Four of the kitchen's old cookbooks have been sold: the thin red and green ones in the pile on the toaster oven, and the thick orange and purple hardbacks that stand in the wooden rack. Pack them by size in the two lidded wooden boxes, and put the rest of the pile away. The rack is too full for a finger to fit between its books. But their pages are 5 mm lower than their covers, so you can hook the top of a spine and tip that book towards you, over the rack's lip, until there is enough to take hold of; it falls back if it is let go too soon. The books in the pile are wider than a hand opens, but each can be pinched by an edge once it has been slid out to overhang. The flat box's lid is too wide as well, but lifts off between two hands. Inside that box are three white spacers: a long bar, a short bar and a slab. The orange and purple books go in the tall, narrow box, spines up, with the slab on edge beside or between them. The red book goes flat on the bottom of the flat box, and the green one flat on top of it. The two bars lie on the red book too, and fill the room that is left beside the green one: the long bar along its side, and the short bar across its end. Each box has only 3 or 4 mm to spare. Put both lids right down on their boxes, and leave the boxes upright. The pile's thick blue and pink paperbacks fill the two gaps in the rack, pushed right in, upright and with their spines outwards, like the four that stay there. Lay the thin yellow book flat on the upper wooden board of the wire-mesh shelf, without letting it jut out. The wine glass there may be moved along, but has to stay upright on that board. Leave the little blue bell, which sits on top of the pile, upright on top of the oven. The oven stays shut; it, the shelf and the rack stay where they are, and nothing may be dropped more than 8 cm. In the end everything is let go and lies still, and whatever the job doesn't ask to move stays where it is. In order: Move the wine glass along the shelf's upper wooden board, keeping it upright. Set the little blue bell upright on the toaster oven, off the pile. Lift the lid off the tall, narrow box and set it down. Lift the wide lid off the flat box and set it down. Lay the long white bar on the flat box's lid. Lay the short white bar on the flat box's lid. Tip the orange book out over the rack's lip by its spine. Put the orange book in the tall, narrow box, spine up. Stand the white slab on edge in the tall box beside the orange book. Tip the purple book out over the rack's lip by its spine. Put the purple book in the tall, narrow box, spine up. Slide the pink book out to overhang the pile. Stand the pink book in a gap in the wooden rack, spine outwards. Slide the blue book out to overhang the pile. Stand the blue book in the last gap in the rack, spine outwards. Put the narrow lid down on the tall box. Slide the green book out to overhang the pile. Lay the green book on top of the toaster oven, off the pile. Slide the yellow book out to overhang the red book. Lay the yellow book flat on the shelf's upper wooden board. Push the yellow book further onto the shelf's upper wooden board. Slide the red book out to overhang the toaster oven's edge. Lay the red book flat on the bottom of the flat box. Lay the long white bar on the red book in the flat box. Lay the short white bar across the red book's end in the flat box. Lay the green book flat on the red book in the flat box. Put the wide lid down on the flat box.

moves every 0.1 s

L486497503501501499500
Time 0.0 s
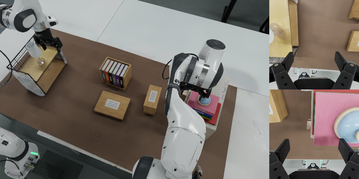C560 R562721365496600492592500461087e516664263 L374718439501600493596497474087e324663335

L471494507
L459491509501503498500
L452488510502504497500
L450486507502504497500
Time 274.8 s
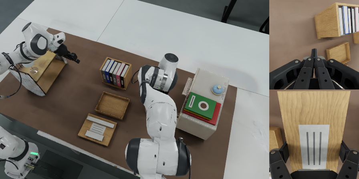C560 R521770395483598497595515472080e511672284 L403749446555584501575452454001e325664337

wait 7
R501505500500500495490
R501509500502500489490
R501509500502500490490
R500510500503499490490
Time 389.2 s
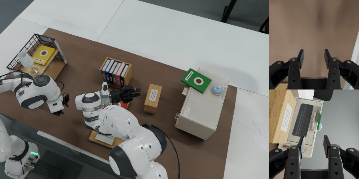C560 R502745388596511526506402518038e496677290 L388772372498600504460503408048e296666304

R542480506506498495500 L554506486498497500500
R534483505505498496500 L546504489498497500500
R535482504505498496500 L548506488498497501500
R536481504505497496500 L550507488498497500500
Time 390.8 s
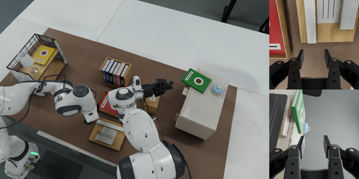C560 R546730391597502526500400509038e505667274 L432779360499600501463501407048e330663323

R539478503504495499500 L555509485499496500500
R531482503504496499500 L546508488499497500500
R532481502504496499500 L548509488
R533481503504495499500 L549509489500497500500
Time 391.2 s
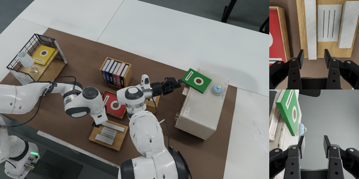C560 R557726391596502527500400507038e507665270 L444781356500600499465499406048e339665327

R537479504504495499500 L554509488501497500500
R531482503503495499500 L545508491
R532481502504496499500 L533507494
R533480503504495498500 L520505498
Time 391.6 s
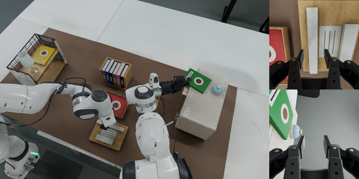C560 R568722391596502529501400505038e508664267 L454783353501600498466499406048e346667330

R536480504504495498500 L511502500502498502500
R530483503503496499500 L508500500502498501500
R527484503503496499500 L506499500502498502500
R521484504503496499500 L505500499
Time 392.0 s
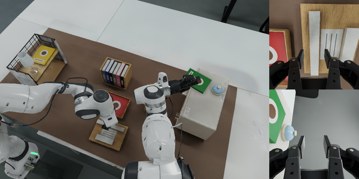C560 R578719391595502531501400504038e510664265 L456783353501600499467500406048e348668330

R518484505504496498500 L504501499
R516485505504496499500 L502502500
R514486506503497499500 L501502501
R512487506503497499500 L499501502
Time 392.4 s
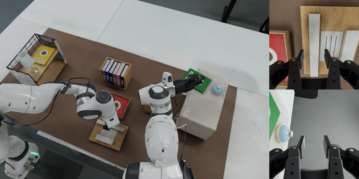C560 R584717391595502531501400503038e510664263 L457783353500600500468500405048e349669331

R510487507503497498500 L499500501
R509487508503497498500
R509488508503497499500 L499499500
R509488508503497499500 L499499499
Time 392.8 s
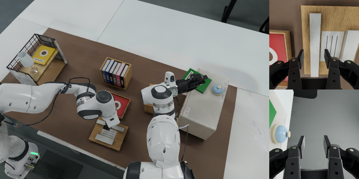C560 R586716391595502532501400502038e511664263 L457784353499600500468500405048e349669331

R507489508503497499500 L498499500
R504490507502497499500 L498499500
R502491507502497499500 L498499500
R501491507502497498500 L498499500
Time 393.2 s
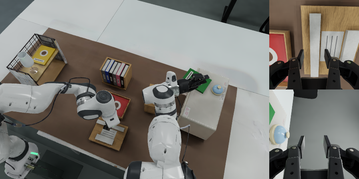C560 R588716391595502532501400502038e511664263 L457784353499600500468500405048e349669331

R501490507502497498500 L498499500
R501490507502497498500 L498499500
R501492505502498499500 L498499500
R500495503 L498499500
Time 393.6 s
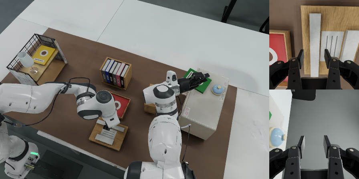C560 R588714392594500534500400501038e511663263 L457784353499600500468500405048e349669331

R500498502 L498499500
L498499500
L498499500
hold
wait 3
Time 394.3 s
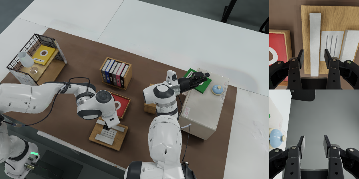C560 R588713392594500534500400500038e511663263 L457783353500600500468500405048e349669331

hold
hold
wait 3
L500506500
L499511501500501499500
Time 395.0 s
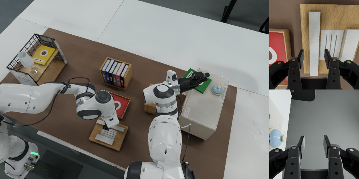C560 R588713392594500534500400500038e511663263 L456784353499600500468500405048e349669331

L498514501
L500512501
L501512501
L502511502
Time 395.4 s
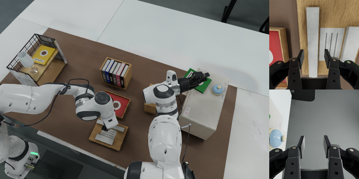C560 R588713393594500534500400500038e511663263 L454786353499600500467499405048e349669331

L503512502
L503513502
L504513502
L505512503
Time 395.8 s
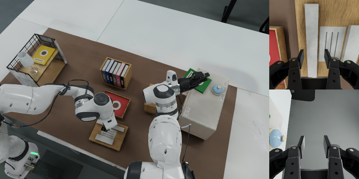C560 R588713392594500534500400500038e511663263 L453789353499600500467499405048e349669331

L506509503
L507508503
L507507503
L507507502
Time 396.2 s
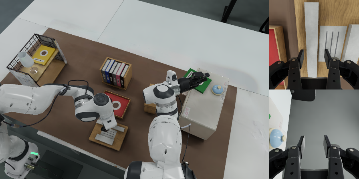C560 R588713392594500534500400500038e511663263 L453789353499600500467500405048e349669331

L507507502
L507506502
L505505502
L504503501
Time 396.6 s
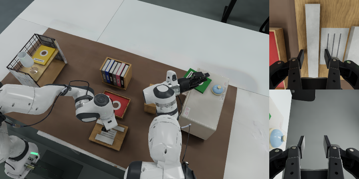C560 R588713393594500534500400500038e511664263 L454791353500600500467500406048e350669331

L503500501
L503498501
L503497500
L502498500
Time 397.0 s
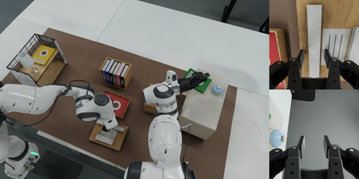C560 R588713393594500534500400500038e511664263 L454791354501600500467500406048e350669332

hold
hold
hold
hold
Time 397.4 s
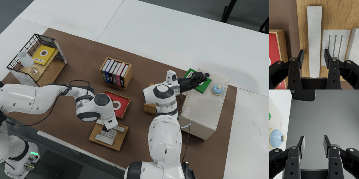C560 R588713393594500534500400500038e511664263 L455791354501600500467500406048e350669332

hold
hold
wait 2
L500499500500500500460
L500499500500500500460
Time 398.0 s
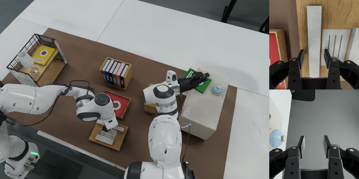C560 R588713393594500534500400500038e511664263 L455791354500600500467500406047e350669332

L500499500500500500460
L499500500500500500470
L500500500500500500476
L500500500500500500476
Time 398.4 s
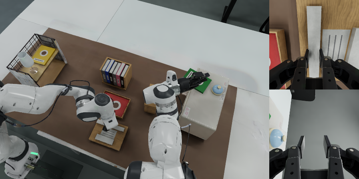C560 R588713392594500534500400500038e511664263 L455791354500600500467500406024e350669332

L500500500500500500476
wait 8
L500486501
L500472502
L502465515500503499490
L502462527500505497490
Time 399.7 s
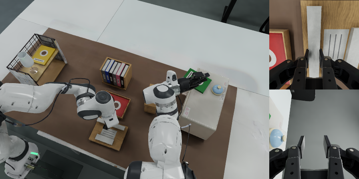C560 R588713392594500534500400500038e511664263 L456786356500600500465500406024e350669332

L501468530500505497490
L500475535499505496490
L501479537498506496490
L503481539498506496490
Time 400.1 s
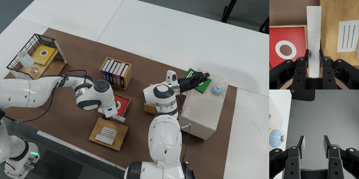C560 R588713392594500534500400500038e511664263 L457779368503600502459503409024e348669334

L503485528497504497490
L505487528497504497490
L508489529497504497490
L510490535496505497490
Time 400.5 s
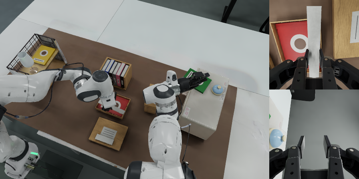C560 R588713392594500534500400500038e511664263 L457774379505600502454504411024e348669336

L510494526496503498490
L510501529497500500490
L510507531498498503490
L510510534499497504490
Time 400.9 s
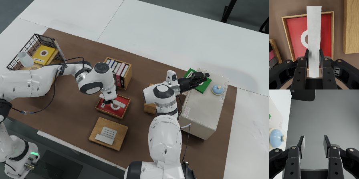C560 R588713392594500534500400500038e511664263 L457774389503600501454503411024e351671340

L509509528500498504490
L508511526501497505490
L507511522501496505490
L506510521502496505490
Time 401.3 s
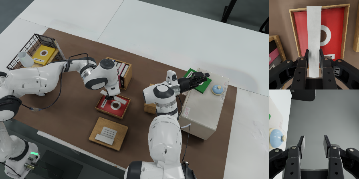C560 R588713393594500534500400500038e511664263 L458777397498600501455500411024e356676345

L506509519502495505490
L506508516502495504490
L506506512502495504490
L505505510502495503490
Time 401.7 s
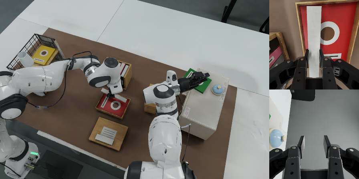C560 R588713393594500534500400500038e511664263 L458780402494600502457499410024e359679348

L505504509503495503490
L504504508503495503490
L504504508503495503490
L505502505502496502490
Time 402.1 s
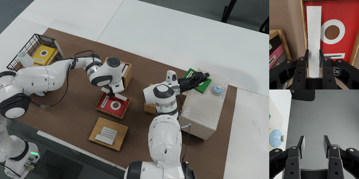C560 R588713393594500534500400500038e511664263 L458782405491600503460499409024e361681349

L505501503502497501490
L505500501502497501490
L504499500502498501490
L504498499502498501490
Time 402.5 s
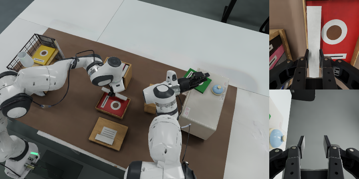C560 R588713393594500534500400500038e511664263 L459782405491600503460499408024e362682350

L504498499502498500490
L503499499
L502500499
hold
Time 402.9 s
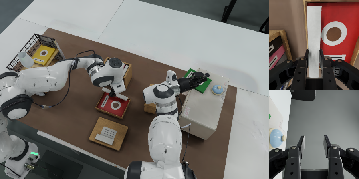C560 R588713393594500534500400500038e511664263 L460782405490599504461500408024e363682349

hold
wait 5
L501505500
L501510500
L501513500
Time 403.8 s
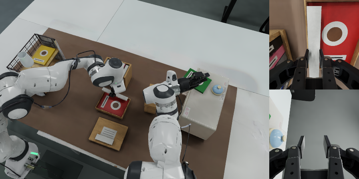C560 R588713393594500534500400500038e511664263 L460782405490599505462500408024e363682349

L501512500
L500511500
L500510500
L499509500
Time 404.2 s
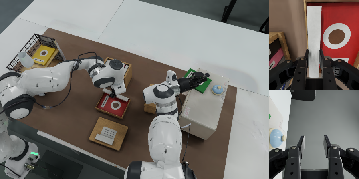C560 R588713393594500534500400500038e511664263 L460786405490599504461500408024e364683350

L499510500
L499509499
L498507499
L498504499
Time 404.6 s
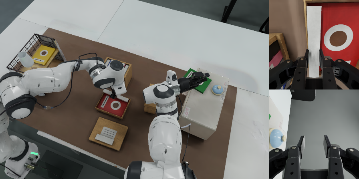C560 R588713393594500534500400500038e511664263 L461788405490599504461500408024e365684350

L498502499
L497501499
L497501499
L497501499
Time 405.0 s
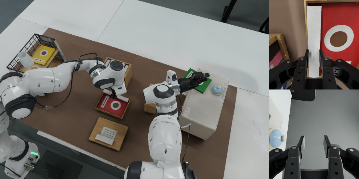C560 R588713393594500534500400500038e511664263 L461788406490599504461500408024e365684350

L497501499
L497500499
L497499499
L497499499
L497499499
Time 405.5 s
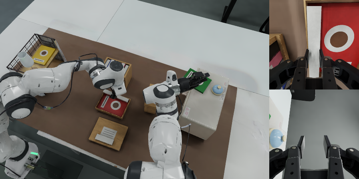C560 R588713393594500534500400500038e511664263 L461789405491599505461501408024e365684350

L497499499
L498499499
L499499499
hold
